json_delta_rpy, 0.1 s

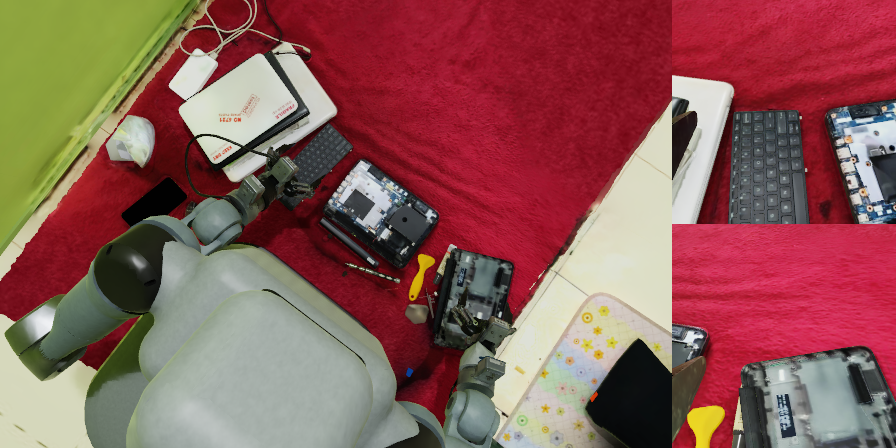R 285 -329 206, 77 22 -60, 26 -97 -2, 101. L 291 196 213, 80 -16 -59, -16 -99 4, 101. Camera 172 27 1384, 3 2 -100, 60 -80 0

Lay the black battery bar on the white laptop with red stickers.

{"left": {"position": {"x": -6.0, "y": -8.8, "z": -6.8}, "rotation": {"roll": 1.8, "pitch": 1.4, "yaw": -2.7}, "grip": 0.69}}
